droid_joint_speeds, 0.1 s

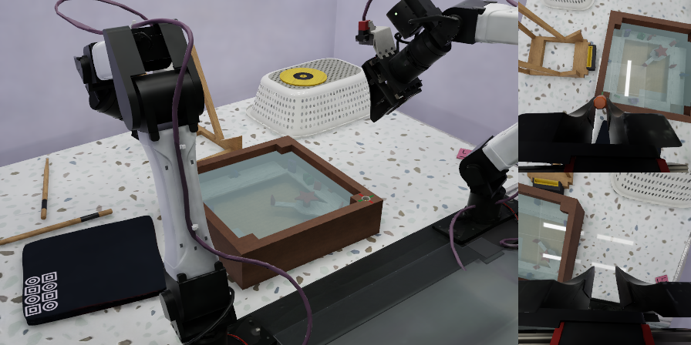R joints 17 51 49 -46 3 4, 230 -242 166, 65 14 -75, 21 -98 -1, 43. L joints -8 106 86 -50 51 65, 381 143 137, 10 -80 -60, -99 -14 2, 20. Camera -515 570 654, 71 -49 -51, -57 -82 0

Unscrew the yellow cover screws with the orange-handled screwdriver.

[0.00, 0.00, 0.00, 0.00, 0.00, 0.00, 0.49, -0.08, -0.37, -0.53, 0.74, -0.31, -0.84, 1.00]
